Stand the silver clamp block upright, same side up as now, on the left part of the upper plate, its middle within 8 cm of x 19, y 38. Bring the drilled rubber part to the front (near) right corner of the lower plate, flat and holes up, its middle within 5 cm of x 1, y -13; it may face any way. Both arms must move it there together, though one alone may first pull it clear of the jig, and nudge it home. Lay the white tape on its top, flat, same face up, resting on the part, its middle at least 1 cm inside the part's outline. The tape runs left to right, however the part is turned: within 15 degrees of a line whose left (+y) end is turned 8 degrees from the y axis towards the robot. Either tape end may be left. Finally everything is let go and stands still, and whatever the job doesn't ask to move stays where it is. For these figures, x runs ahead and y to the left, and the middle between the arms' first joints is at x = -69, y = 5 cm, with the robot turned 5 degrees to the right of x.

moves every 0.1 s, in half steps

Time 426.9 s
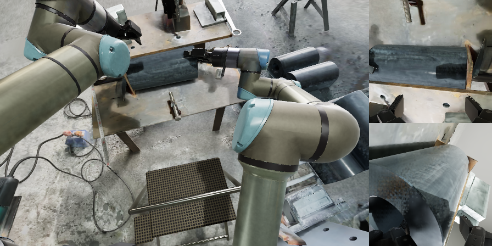C563 R493650405406517530469418451070 L445618384517589542404525486087

R495506498500500500510
R495506498500500500510
R496508497500500500509
R501512502
R501512502
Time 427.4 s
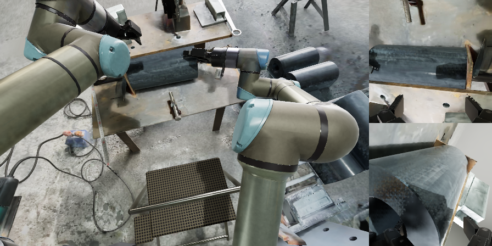C563 R492650404406517530469419451080 L445618384517589542404525486087

R501510502
R500506500
hold
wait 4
R500500500498500501494
R502502499498500501494
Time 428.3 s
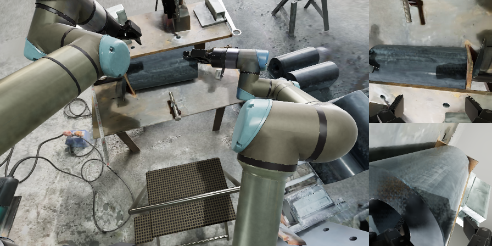C563 R492651404406517530469418451077 L445618384517589542404525486087

R502502499499500503490
R502500499499502503495
hold
R503500501
hold
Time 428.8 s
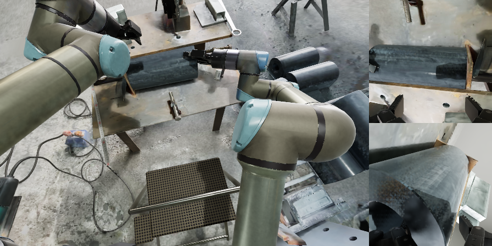C563 R492651404406516531470417452069 L445618384517589542404525486087

hold
hold
hold
R500498500
R500496500
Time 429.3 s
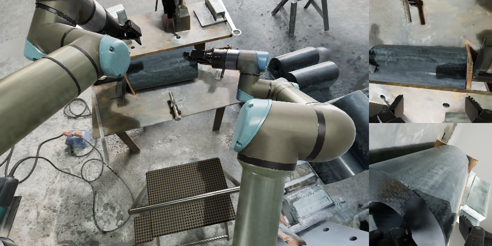C563 R492651404406516531470417452069 L445618384517589542404525486087

R500494500
R500494500
R501494502
R501492502
R500492500
R500494500
R500494500
R500494500
